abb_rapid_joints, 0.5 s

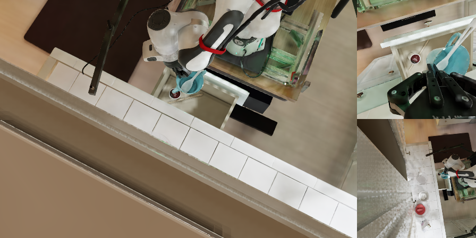R joints -53 -23 18 -171 32 141 -45, 242 -150 18, 6 22 -97, 31 92 23, 7. Camera 707 41 1516, -20 -9 -98, -39 92 0
MoveAbsJ [-53.4,-23.1,18.0,-171.2,31.6,140.6,-45.2], vmax, fine, tool0;
g_MoveTo 6.5;

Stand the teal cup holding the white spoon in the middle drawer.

MoveAbsJ [-44.0,-0.1,23.4,-169.1,55.6,164.3,-51.1], vmax, fine, tool0;
g_MoveTo 0.0;
